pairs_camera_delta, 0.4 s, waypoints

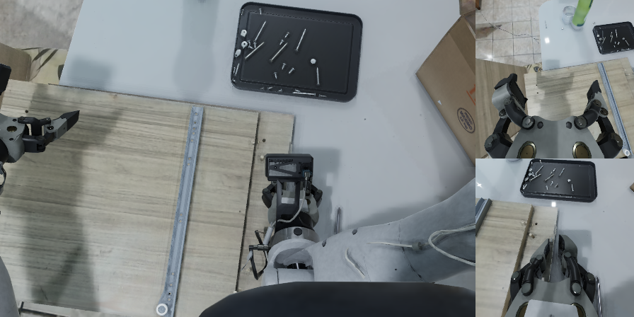R 88 16 987, 1 -72 69, 100 1 -1, 17. L -291 -84 852, 26 -61 75, 95 28 -10, 121. Camera 997, 0 -23 -97

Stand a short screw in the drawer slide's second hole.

R: position x=-3 y=-1 z=+5 rotation rx=+0.4 ry=-0.2 rz=-0.2 grip=+2 | L: grip=+1
